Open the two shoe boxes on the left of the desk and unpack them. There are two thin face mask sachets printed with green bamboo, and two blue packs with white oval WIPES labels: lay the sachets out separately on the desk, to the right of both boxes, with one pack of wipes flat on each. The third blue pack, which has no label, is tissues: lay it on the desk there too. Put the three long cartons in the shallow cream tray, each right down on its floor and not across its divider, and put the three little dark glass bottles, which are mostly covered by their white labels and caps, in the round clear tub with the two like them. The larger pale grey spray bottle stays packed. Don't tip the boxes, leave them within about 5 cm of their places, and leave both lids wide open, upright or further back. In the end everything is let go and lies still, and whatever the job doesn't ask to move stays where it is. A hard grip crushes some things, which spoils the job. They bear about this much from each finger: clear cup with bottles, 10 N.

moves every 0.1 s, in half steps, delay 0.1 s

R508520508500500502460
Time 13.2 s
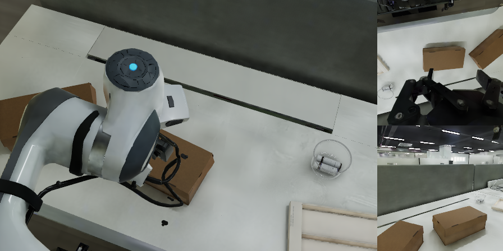C560 R474698354491598519416483551082e446642227

R517540516500500502460
R525558524499498504460
R530568529499498504460
R532570532499496504460
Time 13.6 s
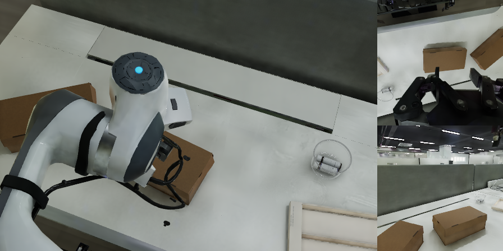C560 R476704356490598517416483552051e447640229

R532570532501496504460
R532568532501496504460
R532566532501496504467
R531566534501496504476
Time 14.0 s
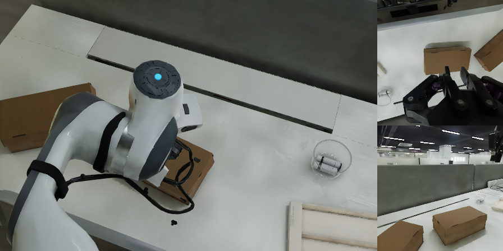C560 R480715359489598516416482551014e450637236

R529566533501496504485
R529568533501496506495
R529568535503496507500
R531568536503496507500
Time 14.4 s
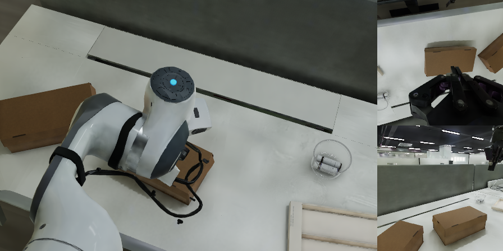C560 R484725363488598515416482551000e453633243

R531568536503496507500
R529568535501496506500
R529568535501496506500
R529566535501496504500
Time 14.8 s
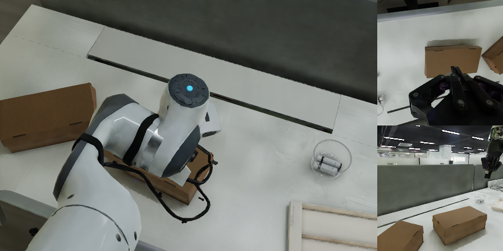C560 R488735367485598514416480550000e457631253

R531566538503496505500
R530564540503496507500
R530564542503496507500
R531564544501496506500
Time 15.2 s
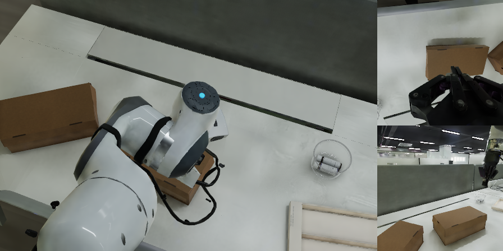C560 R492746369483598513416479549000e461629263

R531564546501496504500
R529560545
R527554545501498504500
R524544540
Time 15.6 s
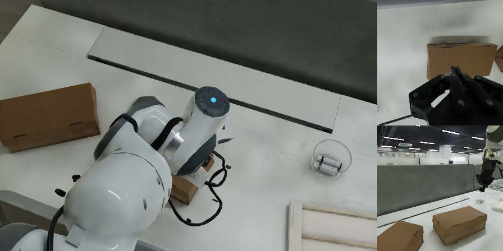C560 R496755373482598512416478549000e465629273

R519528535
R516522530
R514516528505498503500
R512514527505496503500
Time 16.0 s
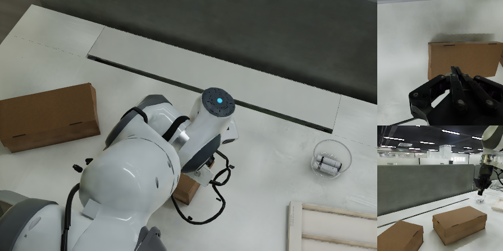C560 R498760375481598511416478549000e467630279

R513514525
R513516525
R513516525
R513516525
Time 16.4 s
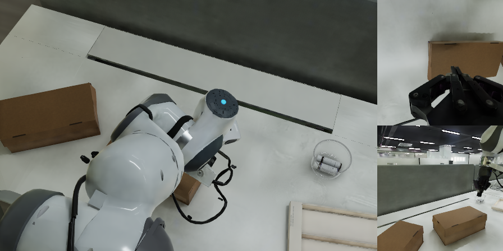C560 R499763376479597511416477548000e469631283

R511510523
R510504521
R508500518
R506498518
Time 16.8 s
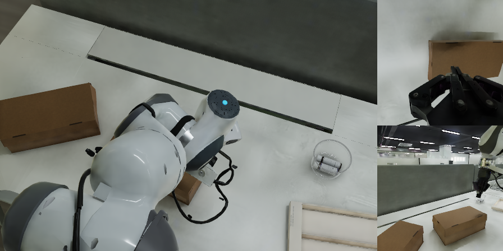C560 R500764377479597511416477548000e469631285

R505498513
R504500509
R501500504
hold
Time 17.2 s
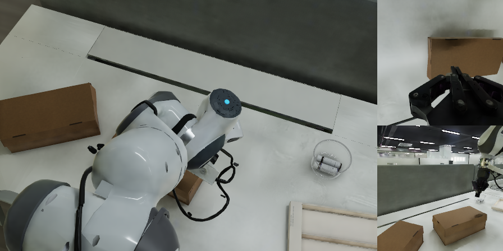C560 R500764379479597513415476547000e470632286

hold
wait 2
R509516488504500509500
R519532478510500519500
R531548464513500525500
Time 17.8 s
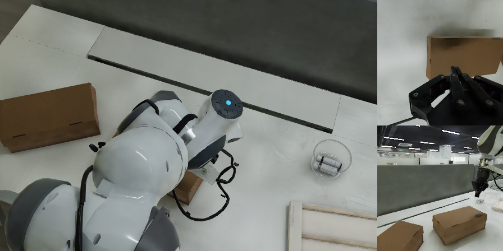C560 R501765379476596515416471547000e471632287

R535558455514500530500
R534560450513498532500
R529558451513498532500
R526554457515498534500
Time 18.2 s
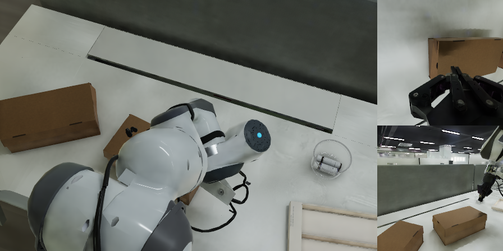C560 R506773374464591522421458545000e475634292

R524552464517498535500
R523554472518498537500
R519558478520498539500
R514564485517498535500
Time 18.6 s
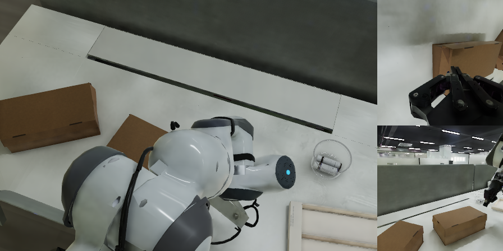C560 R510781367451582530429442540000e483638298

R508570490514498528500
R496572499511498523500
R486570507510496521500
R483546511507496516500
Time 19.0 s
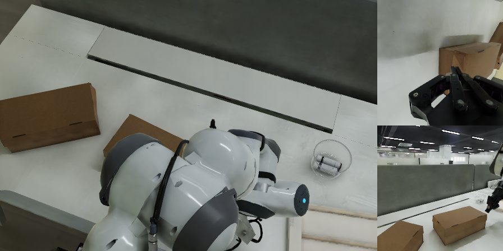C560 R512794364441573535437431535000e493646307

R481540512507498516500
R482532514507500516500
R483530513509500516500
R486520509507500514500
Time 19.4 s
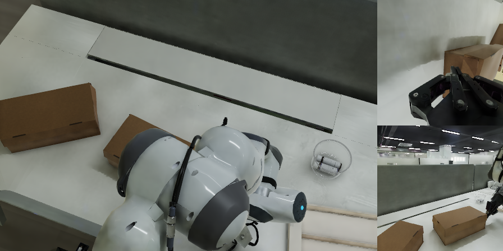C560 R510801365437569536439428534000e498652313

R483514511508500512500
R480508514506500512500
R478502516506500512500
R478500514504502511500
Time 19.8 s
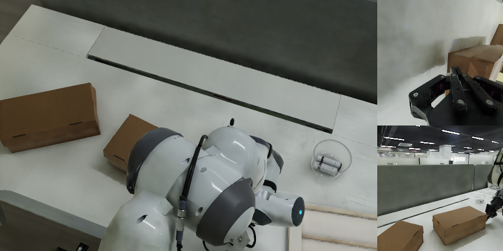C560 R508805366436568536441426532000e500656315

R478496514504502509500
R478492514504502509500
R477490513505500507500
R479488512503500507500
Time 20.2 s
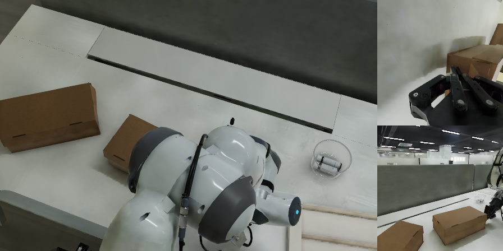C560 R506806367435566537442425532000e500657316

R484488509503500507500
R488490506503502507500
R491490504503502507500
R491490504503502505500
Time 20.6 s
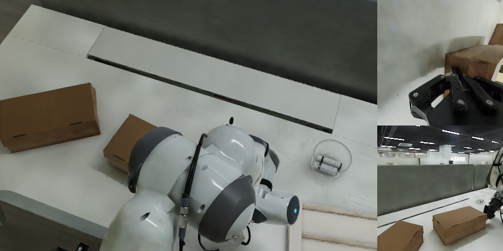C560 R505806368435566537442425532000e500657316

R491490502
R491490502
R494490501
R492492498
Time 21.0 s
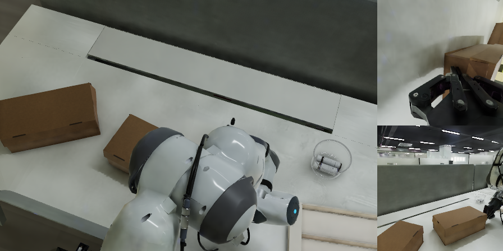C560 R505805368434565538443424532000e501657315

R492492498
R492494498
R492494498
R492496498
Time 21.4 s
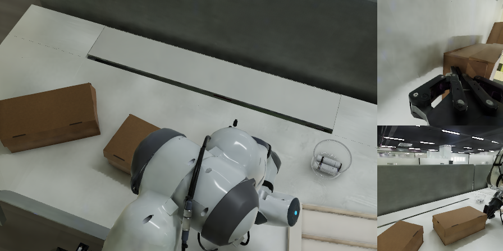C560 R505805369434564539444423531000e501657315

R494496499
R494496499
R497496497
R497496497
